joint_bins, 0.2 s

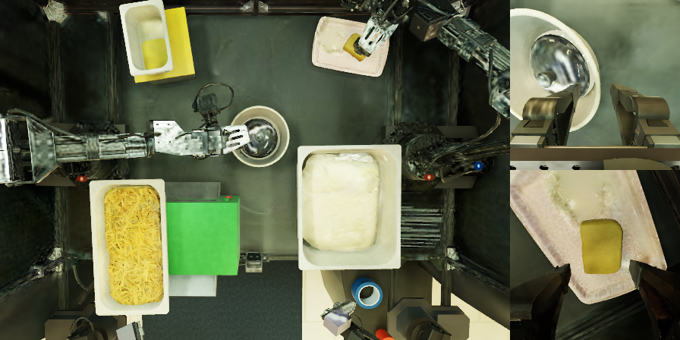R joints -65 7 26 5 52 -32, 323 -303 81, 4 9 -100, 81 -58 -2, 62. L joints 5 9 24 4 44 -103, 38 64 80, 7 -21 -97, -24 94 -22, 37. Camera 0 -1 871, -5 0 -100, 0 -100 0

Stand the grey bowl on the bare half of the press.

128 128 128 128 128 128 254 129 131 128 126 126 131 83
